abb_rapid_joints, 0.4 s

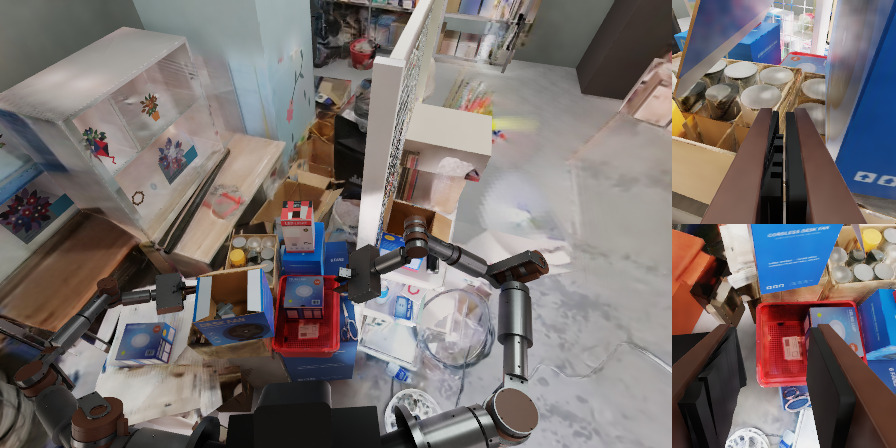R joints -6 54 37 -105 95 80 -3, 392 -94 574, 10 66 -74, 99 -11 3, 26. L joints 41 30 -24 -59 -162 62 105, 546 438 308, 27 -91 -31, -96 -28 0, 2. Camera -72 -57 1453, 62 -4 -78, -6 -100 0
T_ROB_R: MoveAbsJ [-5.9,54.3,36.6,-104.6,94.8,79.9,-3.4], vmax, fine, tool0;
T_ROB_R: g_MoveTo 26.3;
T_ROB_L: MoveAbsJ [41.3,29.7,-23.8,-58.7,-162.3,61.6,105.1], vmax, fine, tool0;
T_ROB_L: g_MoveTo 1.7;

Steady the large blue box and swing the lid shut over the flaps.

T_ROB_R: MoveAbsJ [-6.8,72.9,33.8,-90.5,87.8,79.2,-7.7], vmax, fine, tool0;
T_ROB_L: MoveAbsJ [45.1,30.9,-30.3,-59.3,-158.0,61.0,103.1], vmax, fine, tool0;
T_ROB_L: g_MoveTo 0.7;
